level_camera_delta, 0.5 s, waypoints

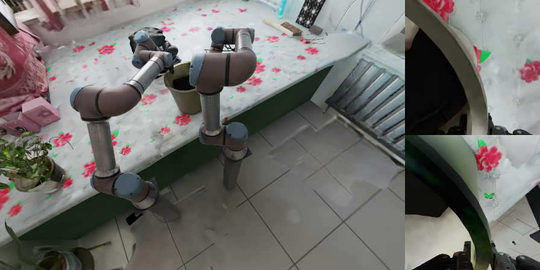R -45 761 875, -37 78 -50, 87 12 -47, 26. L -289 765 1029, 31 93 22, -87 17 47, 26. Camera 1016, -7 84 53, 100 8 0

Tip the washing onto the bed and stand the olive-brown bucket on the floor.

R461466479509525513475 L501426527509525513474
